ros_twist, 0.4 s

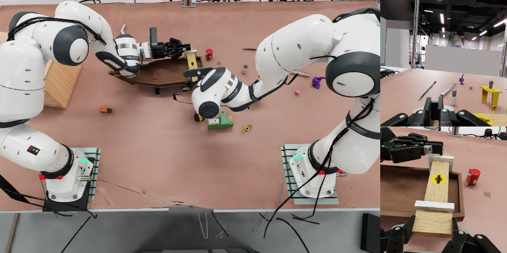R 371 -28 113, 76 9 -64, 13 -99 2, 57. L 543 5 140, 8 -100 5, -99 -7 12, 14. Camera -225 8 1027, 37 -1 -93, -2 -100 0

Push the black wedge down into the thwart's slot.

right_twist: {linear: {x: -0.004, y: -0.003, z: 0.000}, angular: {x: -0.01, y: 0.00, z: 0.01}}
right_gripper: {position: 0.017}
left_twist: {linear: {x: 0.001, y: 0.002, z: 0.024}, angular: {x: 0.01, y: -0.02, z: 0.01}}
left_gripper: {position: 0.028}
